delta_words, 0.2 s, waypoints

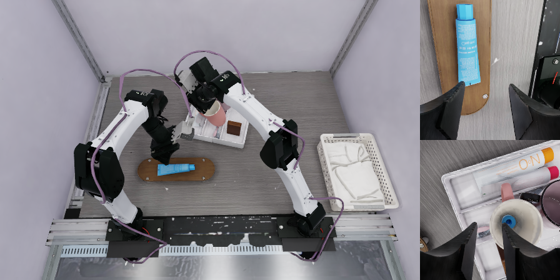R -56 788 601, -44 80 40, 52 -13 84, 27. L -168 812 396, 44 86 -27, 1 -31 -95, 52. Camera 960, -2 87 50, 100 3 0

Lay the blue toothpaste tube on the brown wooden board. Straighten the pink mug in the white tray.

R right 8 down 50 away 6 tipnear 2 tipright 6 open 1 L right 0 tipnear 1 open 1
